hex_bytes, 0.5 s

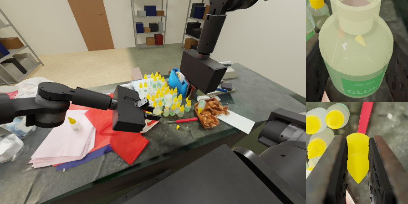R 157 292 329, 1 100 0, 34 -1 -94, 10. L 11 322 254, 81 55 20, 24 0 -97, 30. Base. Head -25 45. Camera 460, 0 71 71, 100 0 0

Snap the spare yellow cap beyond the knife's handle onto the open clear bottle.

6C889D74F8127EB3B5F44800800800800800800B56800800800800800
